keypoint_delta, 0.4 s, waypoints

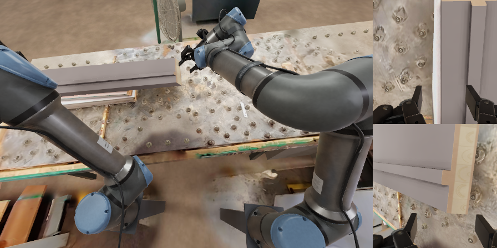R -28 561 612, -70 71 -7, 71 70 6, 70. L -762 512 523, 1 100 -7, -8 7 99, 55. Camera 766, -3 89 46, 100 4 0

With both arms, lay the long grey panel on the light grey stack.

R479478448523536502534510503 L500500500
